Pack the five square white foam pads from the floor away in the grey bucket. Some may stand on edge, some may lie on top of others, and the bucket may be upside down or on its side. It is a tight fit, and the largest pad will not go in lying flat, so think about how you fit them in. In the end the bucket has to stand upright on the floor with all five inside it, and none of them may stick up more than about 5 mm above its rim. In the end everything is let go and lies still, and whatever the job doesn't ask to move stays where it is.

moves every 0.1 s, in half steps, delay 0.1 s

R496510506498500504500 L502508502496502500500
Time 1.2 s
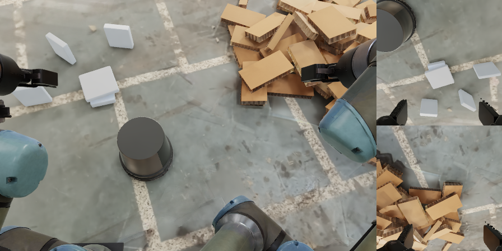C563 R574631344503588548400503501087 L414635345500589547400500500087

R492520512498500508500 L506516502494506500500
R490528516496500512500 L508522504492508500500
R490526516496500512500 L508520504492508500500
R490526518496502512500 L508522504492508500500
R490528518496502512500 L508522502492508500500
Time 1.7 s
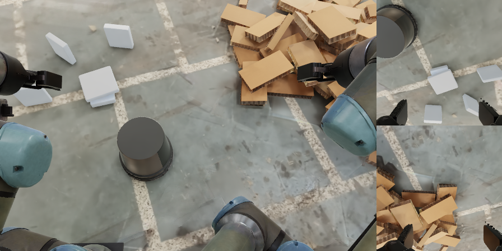C563 R573636347497589546400496501087 L415639346502591542400500505087

R490526516498500512500 L508520502492508500500
R490526514496500512500 L506522502490508502500
R488526512496500512500 L506522502490508500500
R486528514494500512500 L506520502492506500500
R484528512496500512500 L506522502492506500500
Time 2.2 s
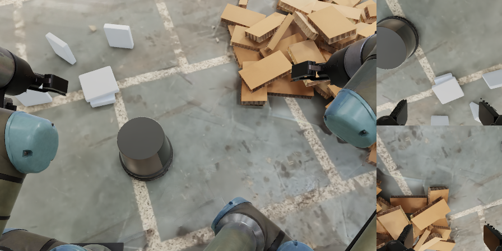C563 R570642350488589543401486501087 L417644346505594535401500512087

R486528512496500512500 L506522500490506500500
R486528512496500512500 L506526500490508500500
R488526514496500512500 L506522500490506500500
R484526512494500512500 L506522500492506500500
R484526510494500512500 L506522498490506498500
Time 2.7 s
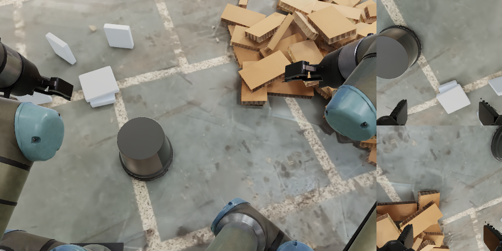C563 R567648353479589540403476502087 L418649346506596527401501516087

R482528510494500514500 L504522498490508498500
R484528510496500514500 L504524498490508498500
R484528510494500514500 L506522500490506498500
R484526510494500512500 L506522500490506498500
R486522508494500510500 L504520498492506498500
